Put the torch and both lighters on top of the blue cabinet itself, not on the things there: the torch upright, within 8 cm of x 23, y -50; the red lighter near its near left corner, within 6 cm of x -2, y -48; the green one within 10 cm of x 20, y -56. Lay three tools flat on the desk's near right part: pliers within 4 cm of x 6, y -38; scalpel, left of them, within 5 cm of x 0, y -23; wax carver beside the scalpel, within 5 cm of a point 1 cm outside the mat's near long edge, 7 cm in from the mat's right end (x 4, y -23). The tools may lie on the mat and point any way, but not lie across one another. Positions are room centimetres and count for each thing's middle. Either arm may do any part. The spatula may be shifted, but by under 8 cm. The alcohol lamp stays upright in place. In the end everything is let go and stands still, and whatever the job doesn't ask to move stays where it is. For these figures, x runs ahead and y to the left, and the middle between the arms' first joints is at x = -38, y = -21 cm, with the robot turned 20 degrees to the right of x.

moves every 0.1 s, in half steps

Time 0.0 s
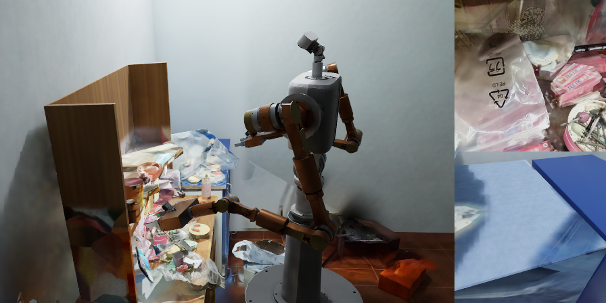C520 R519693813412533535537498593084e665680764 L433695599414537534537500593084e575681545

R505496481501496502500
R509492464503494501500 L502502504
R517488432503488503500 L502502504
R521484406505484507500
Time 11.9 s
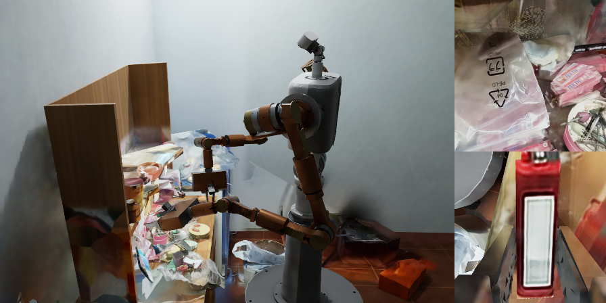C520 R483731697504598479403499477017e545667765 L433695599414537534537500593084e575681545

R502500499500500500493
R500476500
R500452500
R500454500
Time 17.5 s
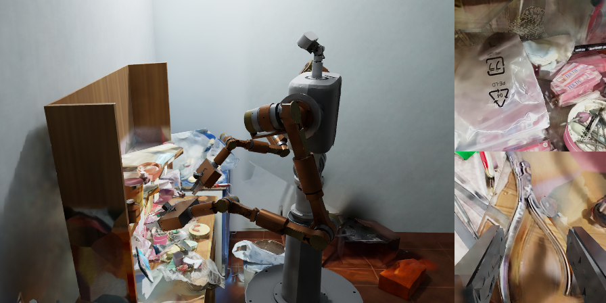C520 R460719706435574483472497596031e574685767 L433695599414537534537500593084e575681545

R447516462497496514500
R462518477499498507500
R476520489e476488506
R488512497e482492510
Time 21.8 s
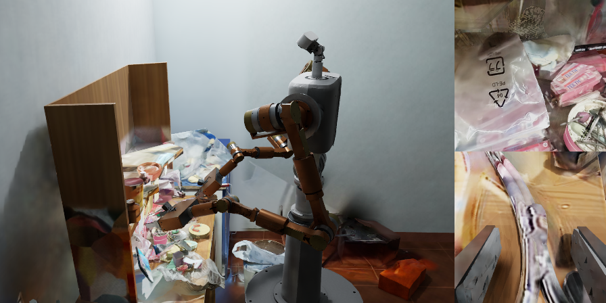C520 R465729713429571503502497600035e579687767 L433695599414537534537500593084e575681545

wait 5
R500480500
R500462500
R492460482504486498500
R485464469507474495500
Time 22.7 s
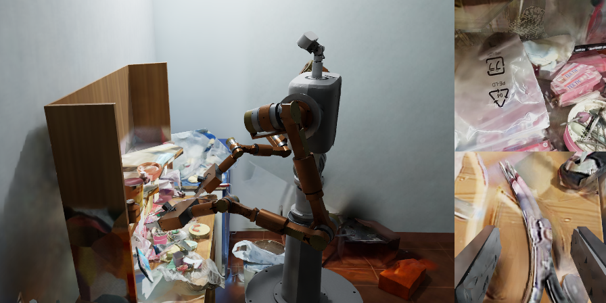C520 R464723711431572500495495600035e575685768 L433695599414537534537500593084e575681545

R478470457508464494500
R473478446510456493500e427462529
R468480444512452493492e418454526
R463478444512448493492
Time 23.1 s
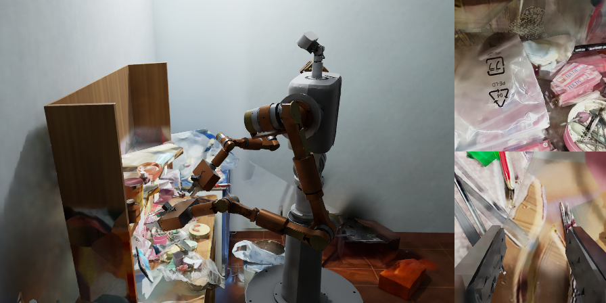C520 R459718699438576483460488591029e560677773 L433695599414537534537500593084e575681545

R465478443511448491500
R466478445511448491500
R461482449509446490500
R460488452507444491500
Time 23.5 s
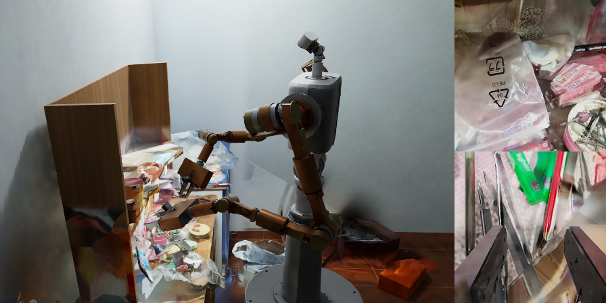C520 R451715688455583466425486565028e544665771 L433695599414537534537500593084e575681545

R460498463502450490500e447450457
R462506471500454489500e456454443
R469520472499466492500
R476528473498478494500
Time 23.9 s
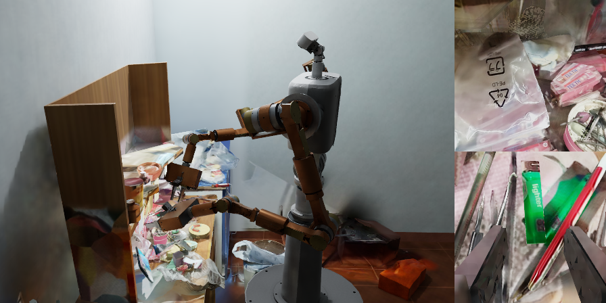C520 R444718682472585456408490538028e534656761 L433695599414537534537500593084e575681545

R484530478498490496500
R490528482
R496516491
R501504497
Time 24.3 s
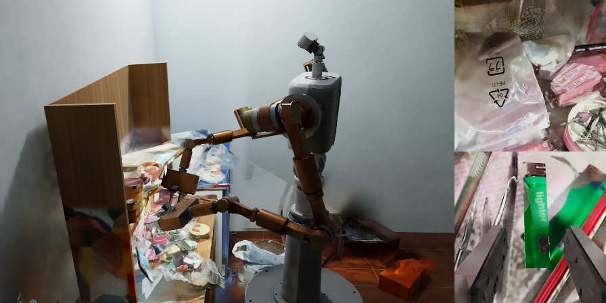C520 R442723679475585455407491536028e533653754 L433695599414537534537500593084e575681545

hold
hold
R494516492
R489530485
R495520489
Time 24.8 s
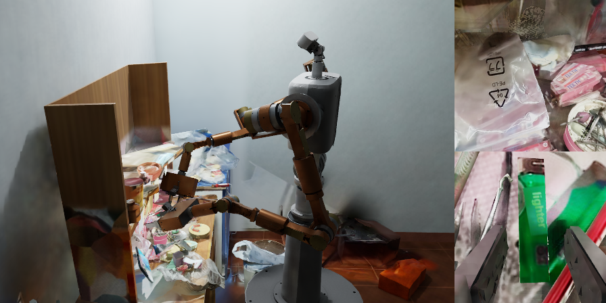C520 R441727678475585455407491536028e532652751 L433695599414537534537500593084e575681545

R496512491
R495516493
R498510494500500500482
R501502497500500500482
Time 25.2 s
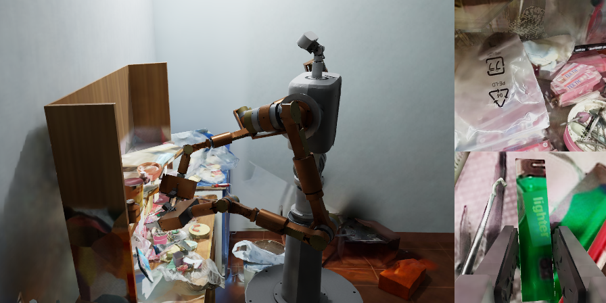C520 R440729677474585455407491536016e532651748 L433695599414537534537500593084e575681545

R502500499500500500494
R500500500500500500494
R500500500500500500494
R502488504500500500504
R503474507
R503474507
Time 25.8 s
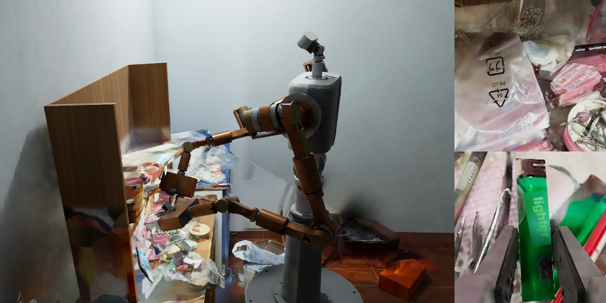C520 R440725677474585454407491535016e532651750 L433695599414537534537500593084e575681545

R503478507
R502490504e506506500
Re506506493
hold
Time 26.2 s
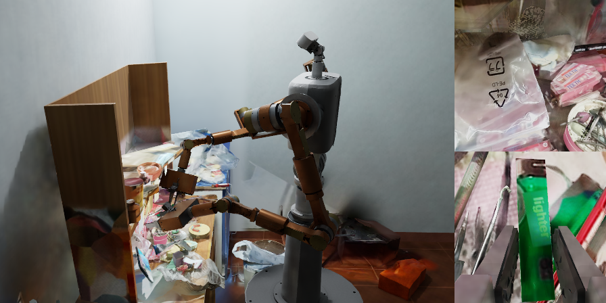C520 R440723678474585455407491536016e533653752 L433695599414537534537500593084e575681545

hold
hold
R513488510503504503500
R526474520506506504500
R546458537510508509500
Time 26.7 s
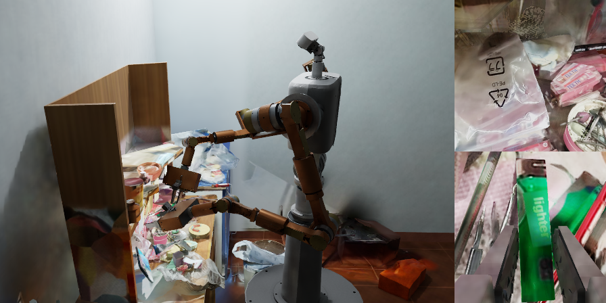C520 R445718680471586458408488538016e536657759 L433695599414537534537500593084e575681545

R561442552514512512500
R569438571515514511500
R567438582515516511500e548540567
R555454600512518508500e551540559
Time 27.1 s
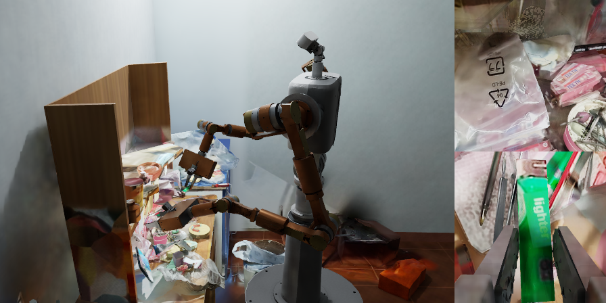C520 R459705695460587471415476546016e544665775 L433695599414537534537500593084e575681545

R545468611506522504500
R528482608503520501500
R517492597499518498500
R505500604498520496500
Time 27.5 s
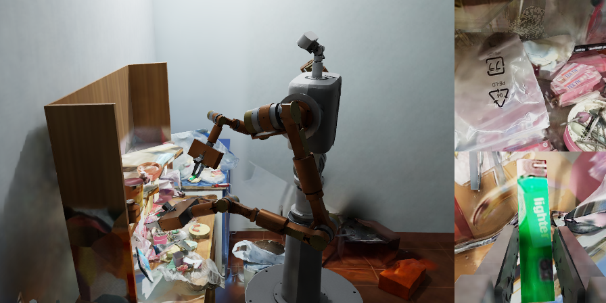C520 R465702718456587479423475558016e552669788 L433695599414537534537500593084e575681545

R497504616498522496500e537512547
R469512602497524497500e523506529
R448520583494524496500
R421528555495520498500
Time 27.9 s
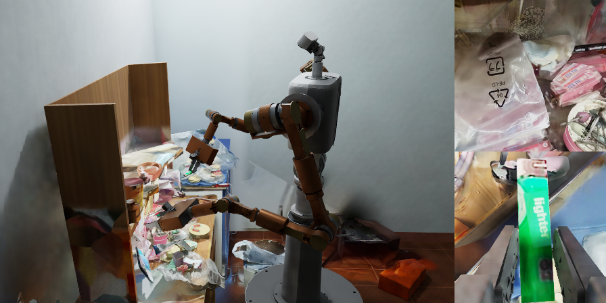C520 R457705738455588484434479572016e555669794 L433695599414537534537500593084e575681545

R398532532496516500500
R405532516496514500500
R418530511495512498500
R450542506497506499500
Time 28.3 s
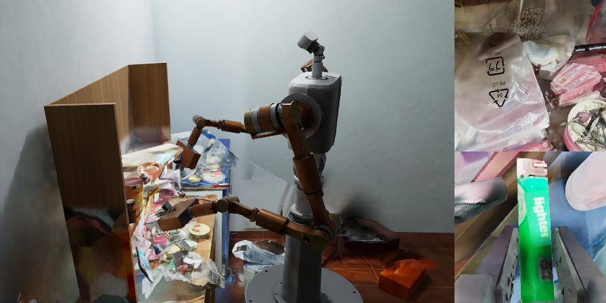C520 R437712743454588485441482579016e547664788 L433695599414537534537500593084e575681545

R477554503e502512469
R496546500e511518474
R504536498
R502522499
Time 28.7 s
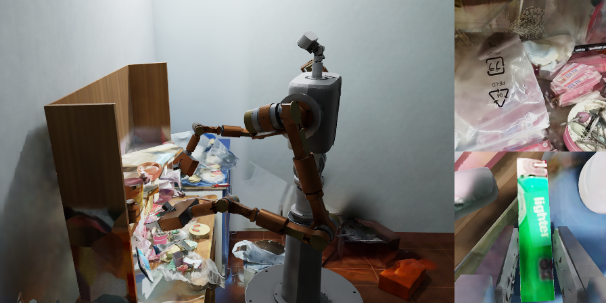C520 R436721743454588485441483579016e548666784 L433695599414537534537500593084e575681545

R502512499
R500506500500502500514
R500502500500502500514
hold
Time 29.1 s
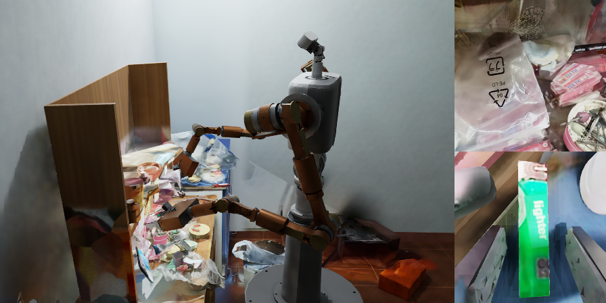C520 R436722743454588486442482579030e548666784 L433695599414537534537500593084e575681545

hold
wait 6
R510478504500500500495
R520458507500500500495
R541448494497496499500
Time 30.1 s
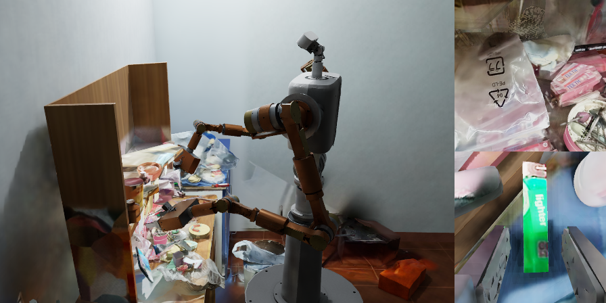C520 R440716743454588485441483579026e549667785 L433695599414537534537500593084e575681545

R556442478497494499500
R572448454497490499500
R583452434497486497500
R568468410498484494500
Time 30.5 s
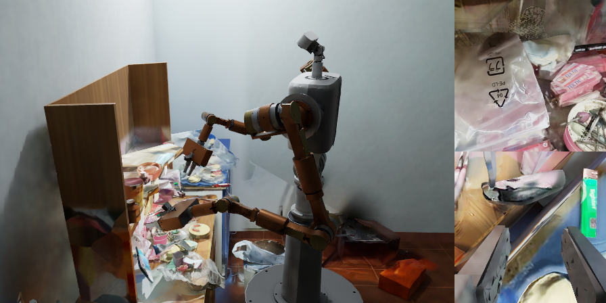C520 R455706732458588480435486574025e553670786 L433695599414537534537500593084e575681545

R550484392500484496500e496512443
R528502377500486496487e484506422
R507514369500486496487
R491524371497484493500
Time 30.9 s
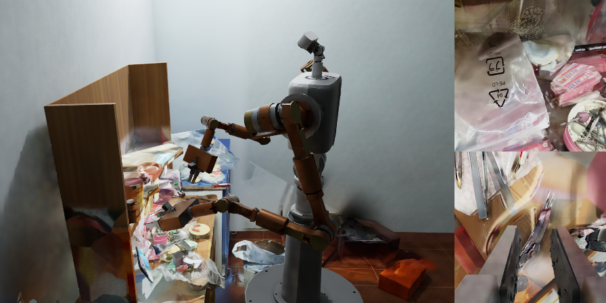C520 R460707705464590475426489567014e550670771 L433695599414537534537500593084e575681545

R479530374494484492500
R467538390492486492500
R459542404490486491500
R465540428492490492500
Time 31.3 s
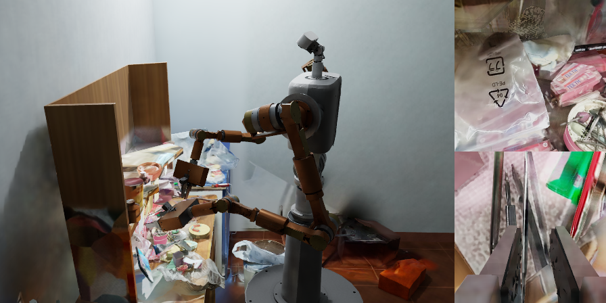C520 R453716684473590467419497559013e542663755 L433695599414537534537500593084e575681545

R470536445495494493500
R483530464
R490528482
R496516491
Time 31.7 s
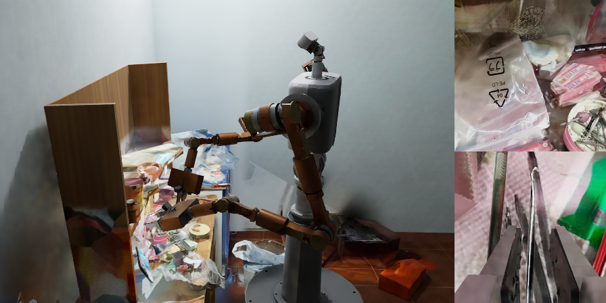C520 R449723677475590465418500558013e538658748 L433695599414537534537500593084e575681545

R499504498
hold
hold
R494514492
R490530481
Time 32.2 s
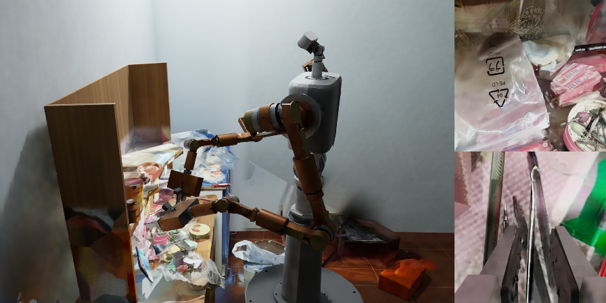C520 R448725676475590465418500558013e538657746 L433695599414537534537500593084e575681545

R490530482
R493522488
R498514494
R501510497
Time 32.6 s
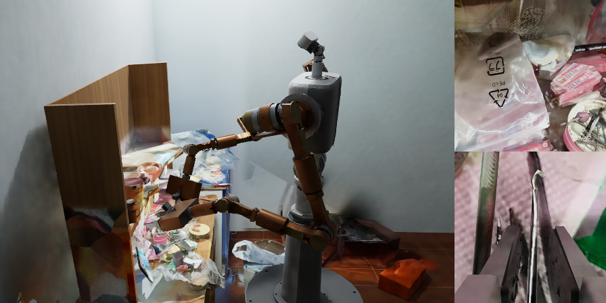C520 R447729674475590465418500558013e537655742 L433695599414537534537500593084e575681545

R500506500500498500487
R500500500501498502487
hold
hold
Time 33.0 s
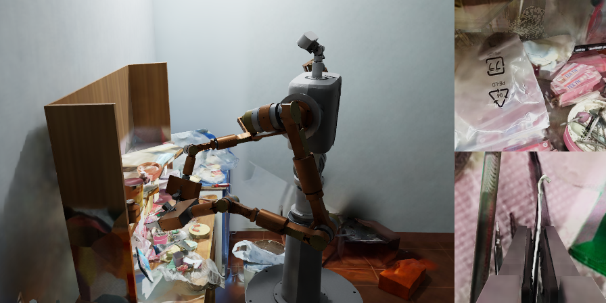C520 R446729674475590464418499557003e537655742 L433695599414537534537500593084e575681545

hold
R502486504
R504472505
R502474506
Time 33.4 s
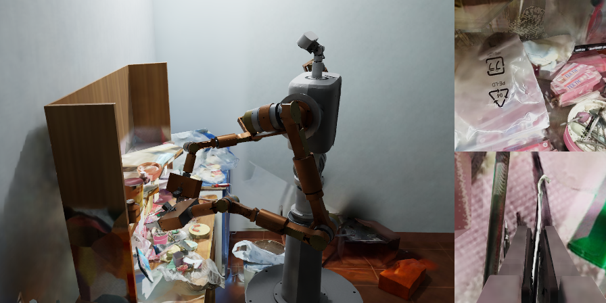C520 R447726674475590464418500557003e537656744 L433695599414537534537500593084e575681545

R502478506
R501488502
hold
hold
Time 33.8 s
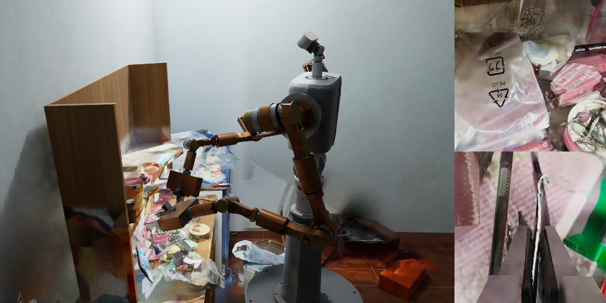C520 R447723674475590464417500556003e538657745 L433695599414537534537500593084e575681545

hold
R510490513502496499498
R517478525504492500498
R530468540505488502498
R541460550507484501498
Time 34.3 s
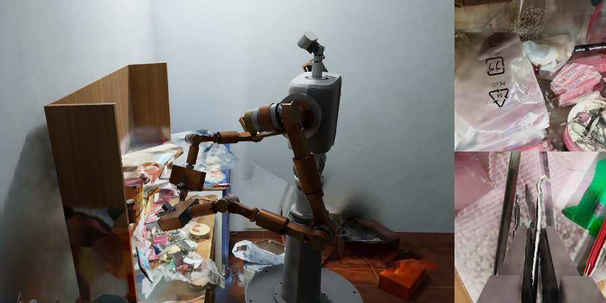C520 R453718680477591466414498551003e539660751 L433695599414537534537500593084e575681545

R554470536507478501498
R566480518504474500498
R582496494499468498498
R589506475495464498498
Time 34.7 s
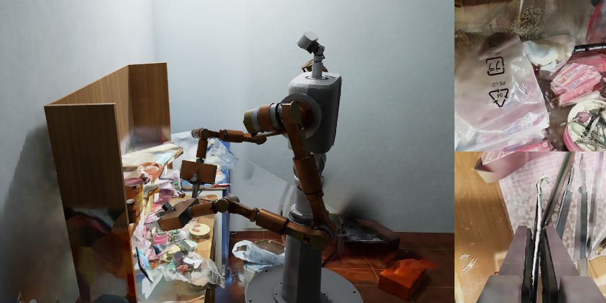C520 R468715682485592463405497530003e544665758 L433695599414537534537500593084e575681545

R577518467494464496498
R562524461496464495498
R528530464497468497498
R500532465495470498498
